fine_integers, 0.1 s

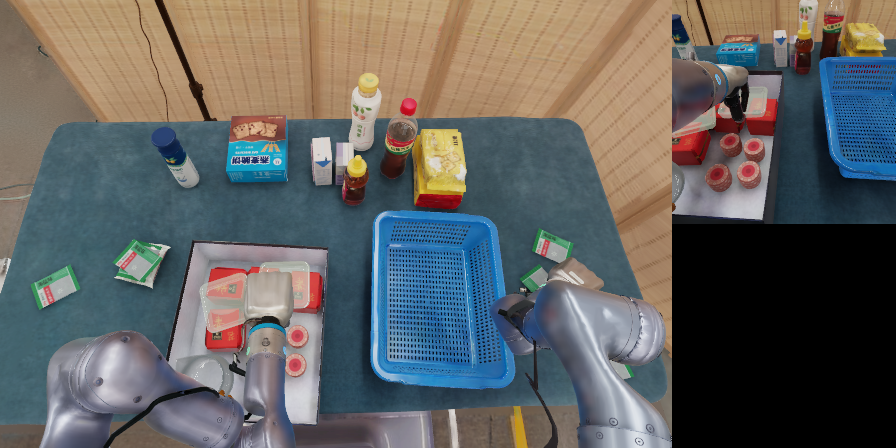R 367 -522 12, 21 14 -97, 52 -85 -1, 71, tips -23 80 127, -36 139 136, -34 80 85, -48 80 71, -62 79 58. L 378 40 78, -1 -14 -99, 100 -9 0, 7, tips -9 95 107, 8 109 137, 19 78 94, 34 77 79, 51 79 68. Camera 199 -22 831, 41 -7 -91, -12 -99 2
36704,-52186,1160,-29291,-8228,-3750,7126,-2275,8013,12677,-3557,13881,13580,-3447,8021,8527,-4826,8007,7103,-6153,7925,5758,37811,4008,7776,22469,20484,-1550,693,-858,9462,10735,819,10921,13657,1918,7807,9446,3416,7722,7890,5088,7888,6838

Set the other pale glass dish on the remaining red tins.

36703,-52186,1160,-29291,-8228,-3750,7772,-2259,8056,12637,-3560,13824,13582,-3446,8021,8526,-4826,8007,7103,-6153,7925,5757,37703,3991,6999,22468,20499,-1613,0,-853,9453,10770,821,10948,13670,1916,7807,9438,3415,7722,7890,5088,7887,6838
